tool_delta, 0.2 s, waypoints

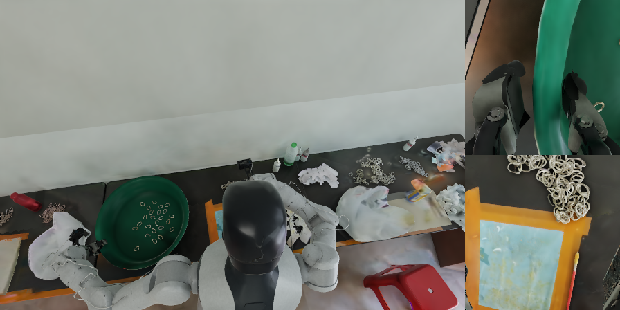R 47 1171 576, -28 86 43, 94 15 31, 120. L -700 1319 304, 7 88 46, 77 -34 54, 31. Camera 1400, -2 84 54, 100 2 0

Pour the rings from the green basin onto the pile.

R501491501501497500500 L500500502500500500469
